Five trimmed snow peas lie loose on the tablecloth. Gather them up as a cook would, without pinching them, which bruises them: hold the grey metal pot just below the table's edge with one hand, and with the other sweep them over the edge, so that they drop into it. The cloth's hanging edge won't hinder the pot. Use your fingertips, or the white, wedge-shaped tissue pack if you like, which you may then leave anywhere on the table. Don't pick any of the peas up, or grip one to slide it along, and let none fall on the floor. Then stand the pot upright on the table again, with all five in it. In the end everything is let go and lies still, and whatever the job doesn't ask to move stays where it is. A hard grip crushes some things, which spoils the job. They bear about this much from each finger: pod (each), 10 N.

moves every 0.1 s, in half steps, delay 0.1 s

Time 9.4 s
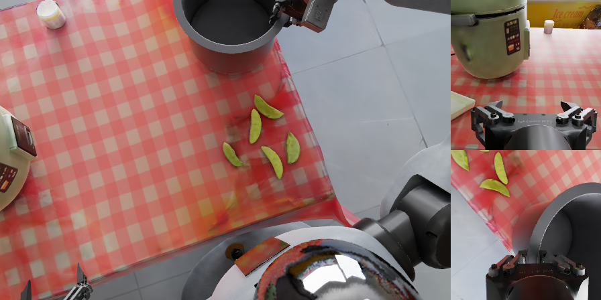C578 R527774378467594512413465535019e613654333 L407775249479561576596497529102e481711121

R565502489
R566502493 Le474472490
R565502492 Le471466487
R563502490
R562502492499504501490 L515504514501506499495
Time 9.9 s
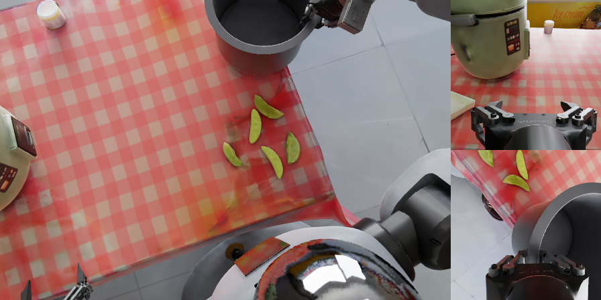C578 R543774377468594512413466536019e629665322 L407775249479561576596497529102e478708120

R559502492 L529508527503512500495
R559500492 L540512537503516500490
R552500491 L547514538504516498492e449488496
R541496494500504508490e517630434 L547514541504518498489e445488498
R551492498 L548516536501518499492
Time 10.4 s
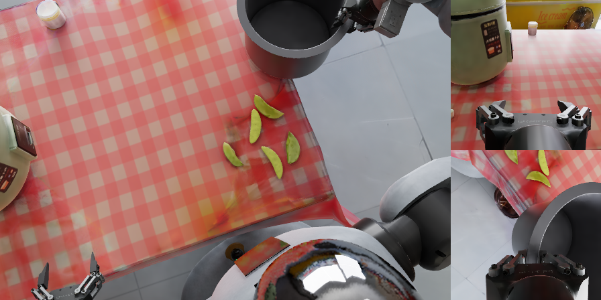C578 R560775376468594511414466538019e642697305 L416778257488559580598496518091e472708120

R563500493 L545514536503516500489
R562504492 L547514538504516498492
R562500495500502500490e514502461 L545516539503518497489
R563500493e517486464 L544514538504518498492
R565502492499502499490 L545514536504516498490
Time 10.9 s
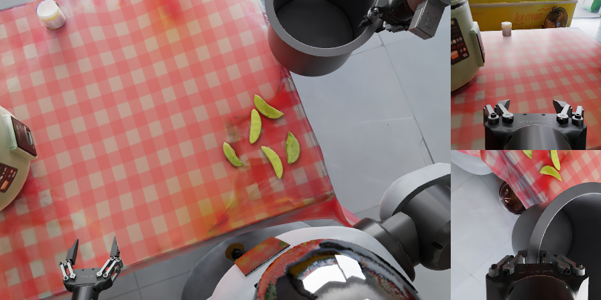C578 R576774376467594513415465539019e645708294 L428781267502557582600494502076e461711122

R565506492 L547516535503516497494
R560514490e513494466 L545516536503518500492
R558518488e514482467 L547516535503518500495
R552534485499502499490 L548518533504516498492
R545548484 L548516533504516498494
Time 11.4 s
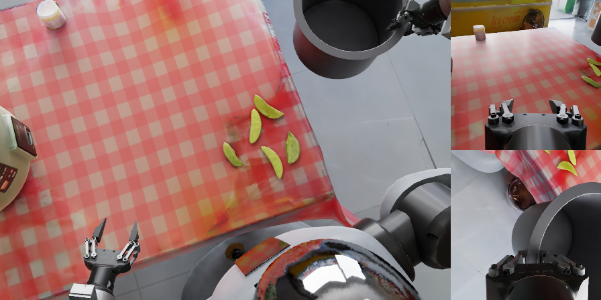C578 R591777375468594514415465539019e648706286 L440785276515555582599494486065e450717127

R525558479e515462484 L548518531503516497492
R519562477 L547518532504516498495
R510566477 L546520529504516498492
R503568476 L548522528504516498494
R499566477e504480504 L546522529504514498492
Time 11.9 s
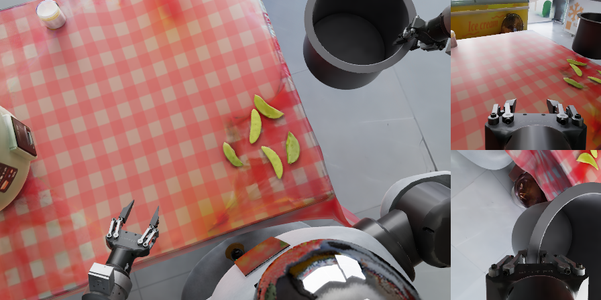C578 R597791372468594514415465540019e649703282 L453789285528551581595494470054e442724135

R498566479497502503490e506470511 L548522528503514497494
R503568476 L548522525504514498492
R506572473 L546524524504514498494
R502568477e500476524 L548524522506514497491
R498564482e499466534 L546524524506512497494
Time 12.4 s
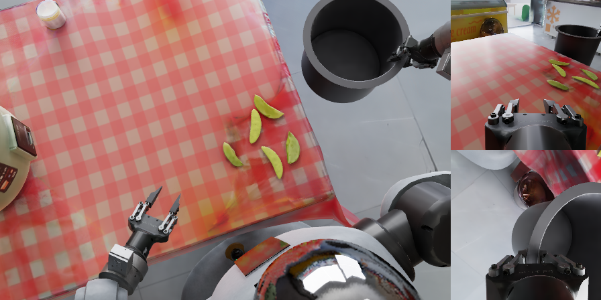C578 R598807368467593514416464541019e650700283 L466794293540548578590495457043e439734143

R503566476 L547528519504512498491
R509570470 L549526518504512498494
R505568474 L547526516506512497493
R502566480e485470557 L547528516506512497500
R502566480499500499490e480464569 L546530515504512498500
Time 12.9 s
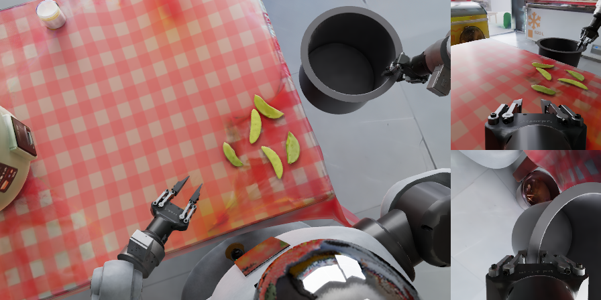C578 R599823365467593514417464541019e648696291 L480799299551543575584497445032e440743152

R509568476 L546528515506512497500
R508544477 L526518507503506497500
R504536484 L520520505501504499500
R497536492 L524520506503506500500
R498540487 L529518507503506497500
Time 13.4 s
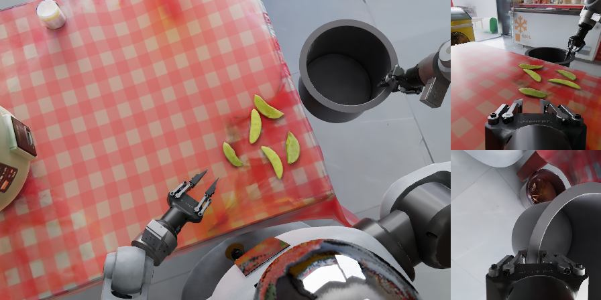C578 R600835362468594514416465541019e645694300 L490803304558540571578499437031e442749159

R499526486 L513514501
R492514488 L508512500501502499494
R488508486 L511512500501502499494
R485508484 L510510501501502499500
R488508484 L508510500
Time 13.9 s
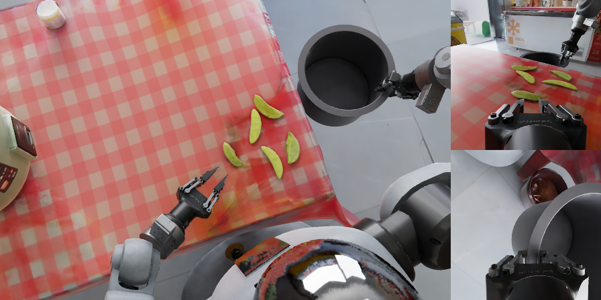C578 R599839361468594514416465542019e645700298 L495806306562538569575499434026e443752163

R488508486e497498506 L504510498501500499500
R490508488e499496507 L506508497
R488504486 L506510497500500497500
R487504488 L507508498501502499500
R490504488 L501508496
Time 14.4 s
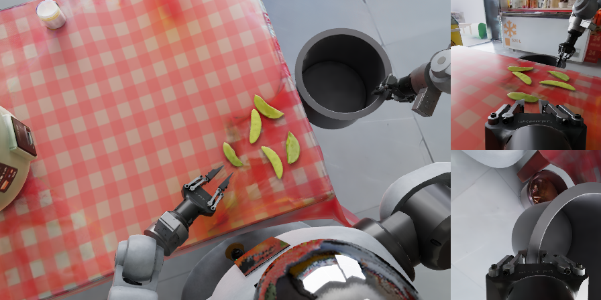C578 R598841359468594514416465542019e645700298 L498807307564537568573500432026e444754165

R494504489 L497506494
R497502492 L495504493
R497502492 L495502493
R497502492 L495502493
R498502493 L497504494
